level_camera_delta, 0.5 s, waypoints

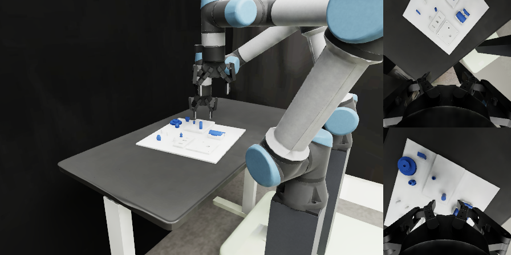R 53 440 1274, 0 100 0, 100 0 -3, 60. L 74 239 931, 3 100 -3, 98 -2 22, 85. Camera 527, 0 37 93, 100 0 0

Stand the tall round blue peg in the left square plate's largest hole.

R490508505500492500501 L500500500
